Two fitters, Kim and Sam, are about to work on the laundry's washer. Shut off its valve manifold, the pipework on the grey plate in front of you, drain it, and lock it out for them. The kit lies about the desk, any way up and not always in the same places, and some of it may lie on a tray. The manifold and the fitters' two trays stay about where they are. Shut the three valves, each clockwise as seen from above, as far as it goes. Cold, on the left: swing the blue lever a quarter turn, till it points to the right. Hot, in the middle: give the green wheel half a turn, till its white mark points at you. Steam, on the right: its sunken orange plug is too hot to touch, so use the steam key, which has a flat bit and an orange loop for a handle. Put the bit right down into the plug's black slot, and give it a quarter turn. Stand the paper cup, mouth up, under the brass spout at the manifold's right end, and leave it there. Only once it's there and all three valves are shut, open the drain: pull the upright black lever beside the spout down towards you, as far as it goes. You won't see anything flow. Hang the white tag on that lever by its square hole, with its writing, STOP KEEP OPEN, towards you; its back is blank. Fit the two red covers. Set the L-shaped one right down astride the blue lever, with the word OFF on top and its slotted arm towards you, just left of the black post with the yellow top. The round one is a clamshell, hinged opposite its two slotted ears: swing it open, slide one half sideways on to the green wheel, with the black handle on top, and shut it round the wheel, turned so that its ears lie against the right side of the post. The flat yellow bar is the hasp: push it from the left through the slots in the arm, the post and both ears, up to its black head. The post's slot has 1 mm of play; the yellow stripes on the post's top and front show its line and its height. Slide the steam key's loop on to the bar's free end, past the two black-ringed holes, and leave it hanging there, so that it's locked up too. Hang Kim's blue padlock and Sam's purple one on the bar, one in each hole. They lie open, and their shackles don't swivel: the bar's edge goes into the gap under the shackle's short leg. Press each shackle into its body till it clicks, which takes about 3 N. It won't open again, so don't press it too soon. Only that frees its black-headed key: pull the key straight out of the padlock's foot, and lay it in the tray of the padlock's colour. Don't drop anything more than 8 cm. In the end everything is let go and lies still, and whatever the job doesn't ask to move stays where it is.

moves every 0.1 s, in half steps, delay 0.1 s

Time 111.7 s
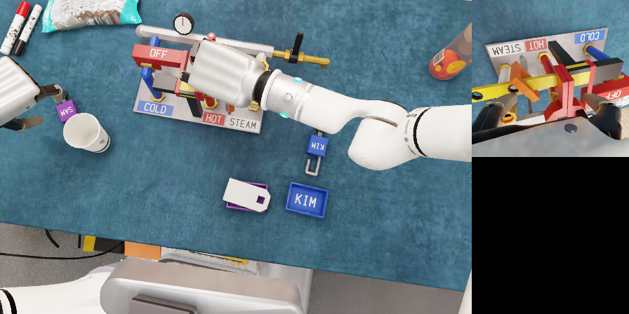C577 R487644318483594528406476523082e565565271 L415641304515598514569479569037e370549249

R473500507
R476498505
R488500503
R490502501
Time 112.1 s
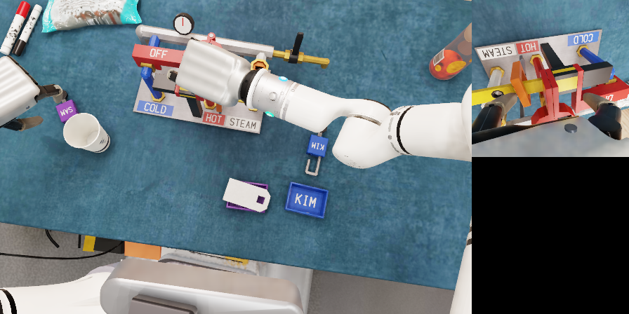C577 R483644319483594528406476523082e563567272 L415641304515598514569479569037e370549249

R488500503
R486500502
R486500504
R486500502
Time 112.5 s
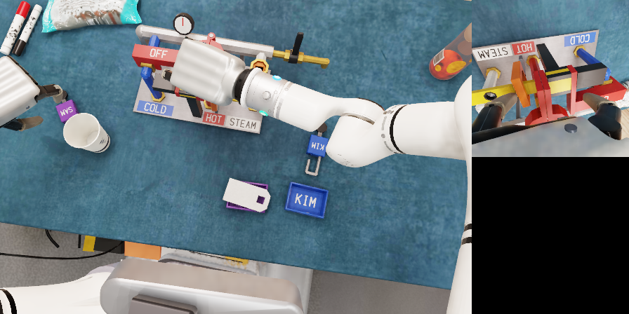C577 R480644319483594528406476523082e561567273 L415641304515598514569479569037e370549249

R490498503
R494500501
hold
hold
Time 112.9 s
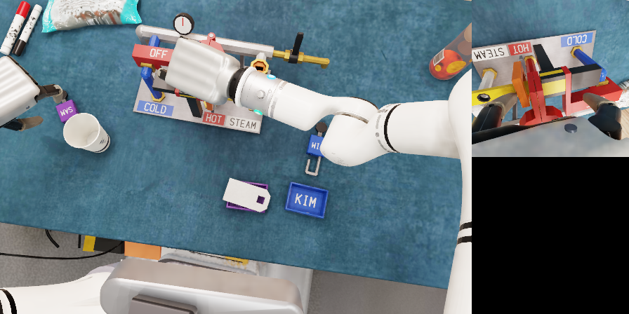C577 R479644320483594528406476523082e560567273 L415641304515598514569479569037e370549249

hold
hold
R510478499 L505528495505526511540
R520456498 L511556489513552523540
R557464487496510502500 L518568484513564525529
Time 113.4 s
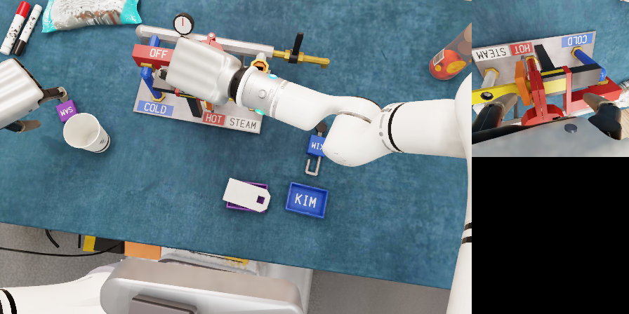C577 R480642319483595528406476523082e562565272 L415645304511598516579482559063e370552252

R591486473495518505500 L522566483511566525514
R609502465492522503500 L520566486513566525507
R609504465492524503500 L520566484513564525500
R609504465493524505500 L514540486506538513500
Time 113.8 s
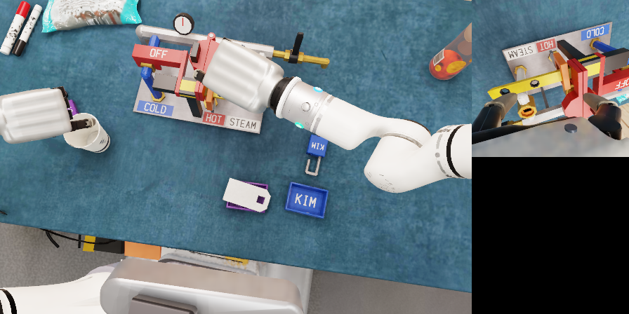C577 R498639314484595527410475535082e574560266 L418659301501597523599496516081e374561261

R611504465493524505500 L509510493500512502500
R608502463492522503500
R606502463492522503500
R607502465492522503500
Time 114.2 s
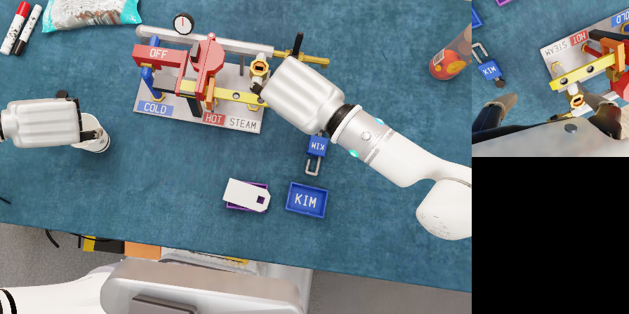C577 R520640307486596524418475551082e586558255 L419662300500597525600499505081e376563265

R608504463492522503500
R608504463494524503500
R611504465494524503500
R609502465494522503500
